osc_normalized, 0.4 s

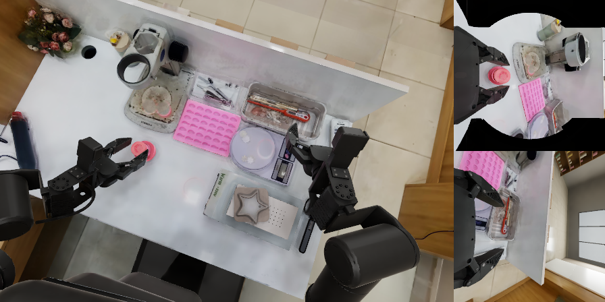R 474 -220 184, 79 14 -60, 17 -98 -1, 108. L 272 244 76, 69 -18 -70, -26 -97 0, 60. Camera 239 -54 780, 16 6 -99, 33 -94 0

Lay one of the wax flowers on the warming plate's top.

[0.000, 0.000, 0.000, 0.000, 0.000, 0.000, -1.00, 0.004, -0.003, 0.134, 0.005, 0.011, -0.003, -0.14]
